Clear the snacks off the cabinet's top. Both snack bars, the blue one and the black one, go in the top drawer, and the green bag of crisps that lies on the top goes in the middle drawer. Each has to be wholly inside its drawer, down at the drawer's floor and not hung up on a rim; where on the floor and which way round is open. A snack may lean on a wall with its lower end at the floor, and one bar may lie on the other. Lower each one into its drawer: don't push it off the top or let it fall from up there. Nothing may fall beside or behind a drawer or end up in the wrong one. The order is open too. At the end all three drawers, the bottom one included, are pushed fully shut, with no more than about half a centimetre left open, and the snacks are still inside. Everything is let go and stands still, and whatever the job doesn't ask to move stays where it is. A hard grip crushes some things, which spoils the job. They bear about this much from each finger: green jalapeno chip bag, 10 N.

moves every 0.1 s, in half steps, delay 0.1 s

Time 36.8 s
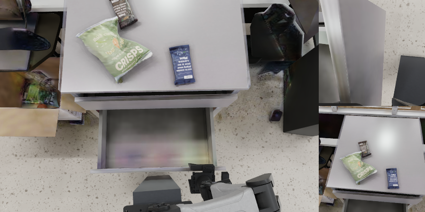C577 R532788238498593538503538407075

hold
hold
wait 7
R501468506
R501438510498500500500
R500400518
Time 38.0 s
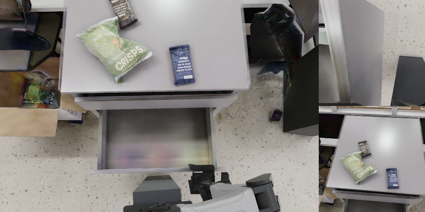C577 R531786236498594533502533406075

R512376536506500501500
R515362562514494500500
R513356582522490502500
R484354609529482509500
R458356628536476516500
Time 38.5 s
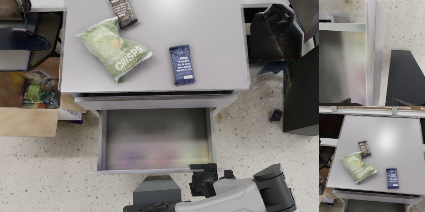C577 R530763239496597526507526404074

R440352644544470521500
R431348649549472526500
R429342651553472526500
R421338648555472528500
R414332643559474529500
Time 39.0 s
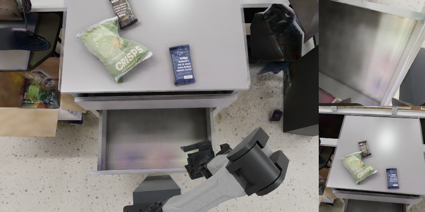C577 R520738259483592536527539412074

R408328637561474531500
R401322626560474535500
R398318617560472535500
R395312611560470535500
R392310603559470535500
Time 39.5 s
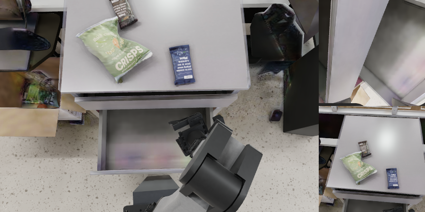C577 R508712280473578557538563432074

R389310594557468534500
R390310588557466532500
R391314594553464532500
R390316600551464534500
R394352605536468540500
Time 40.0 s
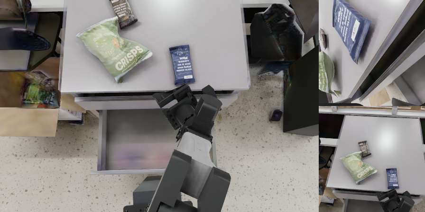C577 R495685301460556572542581460074

R396386603519472544500
R409430578503476547500
R500500500500500500500
R500500500500500500500
R493490491509492489500
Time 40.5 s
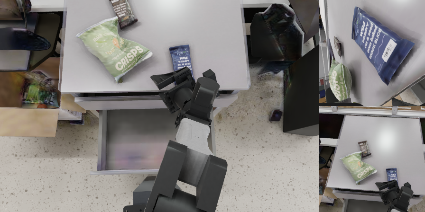C577 R497685308465558574534581452074

R481474488513486495500
R471466489512484501500
R465458492513482508500
R462456494515480510500
R461456492515480512500
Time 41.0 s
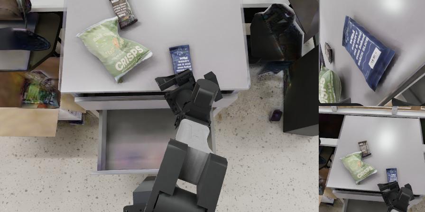C577 R499688308471561574539578451074

R459456491513480511500
R461460492511480513500
R465470492509482513500
R467482492505484513500
R473488493503488510500
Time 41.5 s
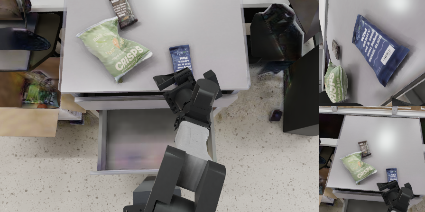C577 R497683308466556575539581457074

R483490494501492506500
R490494497502496504500
R496498498
hold
hold
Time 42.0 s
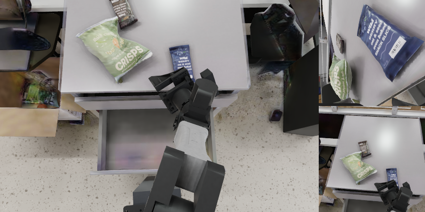C577 R494682307461554574538583460074

hold
hold
R500486482504496502500
R498472464506492505500
R484442466511484509500
R474424479517478514500
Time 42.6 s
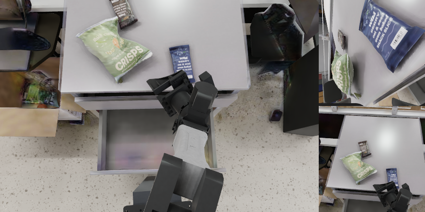C577 R492678303457552574538585462074

R457422503518474518500
R448426518514472522500
R442448548507476523500
R436470569502482522500
R444500570494488521500
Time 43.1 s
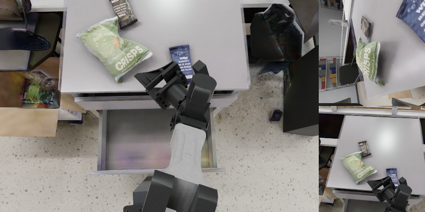C577 R482665308440538571534592480074

R455514559488494519500
R477510540490500515500
R493504527493502509500
R502504518493502505500
R504506517
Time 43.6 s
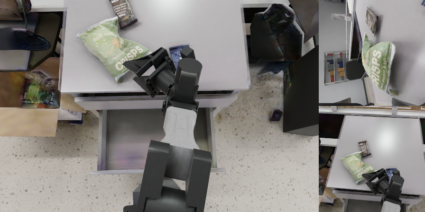C577 R476666313435535568527594478074

R504510515
R503512512494502503500
R503510508
R502504504
R502500504
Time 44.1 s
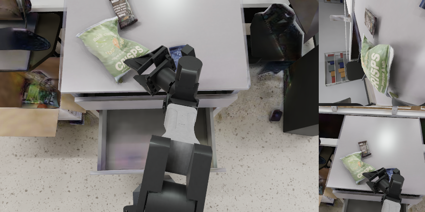C577 R476667315435536567526593475074

hold
hold
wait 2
R501518510496506498500
R502536518490514497500
R494542532491514495500
